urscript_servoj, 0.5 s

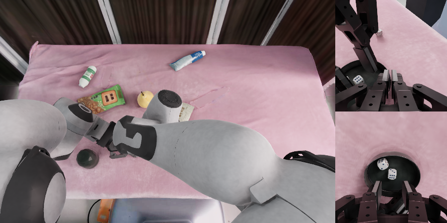R joints 17 24 15 -130 37 152 19, 431 74 43, -15 36 -92, -91 -41 -1, 29. L joints -12 33 14 -126 -55 106 119, 399 102 27, -41 -72 -56, -87 49 0, 4. Camera 232 -37 851, 38 0 -93, -3 -100 -1
servoj([0.3006, 0.4136, 0.2616, -2.2705, 0.6463, 2.6478, 0.3241]) # right
rq_move(169) # right
servoj([-0.2107, 0.5730, 0.2364, -2.1990, -0.9667, 1.8537, 2.0696]) # left
rq_move(243) # left

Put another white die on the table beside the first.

servoj([0.3113, 0.4127, 0.2478, -2.2616, 0.6002, 2.6276, 0.3633]) # right
servoj([-0.2065, 0.5730, 0.2364, -2.1990, -0.9667, 1.8537, 2.0696]) # left
rq_move(255) # left
